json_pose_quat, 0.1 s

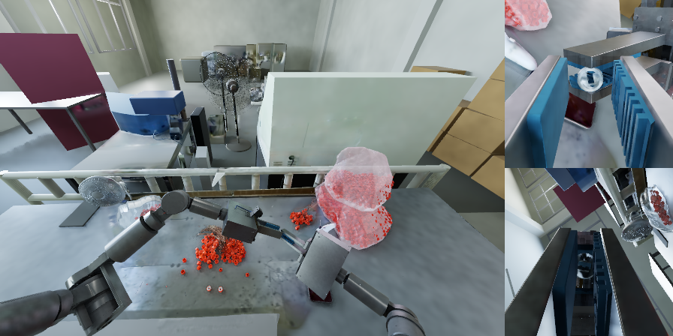R 354 -101 238, 68 73 -6, -46 36 -81, 8. L 359 -74 251, -8 -92 -37, -89 -11 45, 22. Base. Camera 55 -1 727, 80 0 -61, 1 -100 0
{"right": {"position": [0.354, -0.101, 0.238], "rotation": [0.684, -0.562, 0.462, -0.046], "gripper": 0.008}, "left": {"position": [0.359, -0.074, 0.251], "rotation": [0.493, 0.695, -0.451, 0.264], "gripper": 0.022}, "base": [0.000, 0.000, 0.000]}

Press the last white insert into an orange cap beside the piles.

{"right": {"gripper": 0.002}, "left": {"position": [0.359, -0.076, 0.250], "gripper": 0.021}}
